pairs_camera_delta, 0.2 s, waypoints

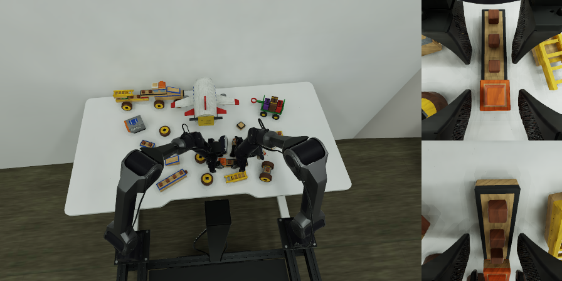R 101 89 1085, -34 48 81, 3 87 -50, 51. L 42 89 1070, 51 42 76, 4 86 -50, 50. Camera 1007, -1 -50 -87

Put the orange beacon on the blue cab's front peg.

R: position x=+1 y=+5 z=+3 rotation rx=-0.1 ry=-0.1 rz=-0.8 grip=-1 | L: position x=+2 y=+1 z=+2 rotation rx=+0.2 ry=+0.3 rz=+0.3 grip=-1
